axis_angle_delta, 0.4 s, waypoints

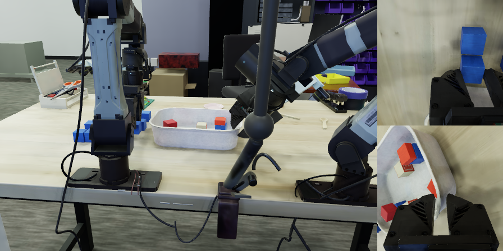R 193 -28 58, 62 32 -72, -40 -66 -64, 16. L 245 275 48, -10 2 -99, 100 -1 -10, 31. Camera -547 22 349, 93 10 -36, 11 -99 0

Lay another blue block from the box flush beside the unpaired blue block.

right position: 0.0 0.0 0.0; rotation: 0.19 0.61 0.77 0.1; gripper: 1.6
left position: -0.1 0.4 -0.9; rotation: -0.81 0.26 0.52 1.3; gripper: 1.8
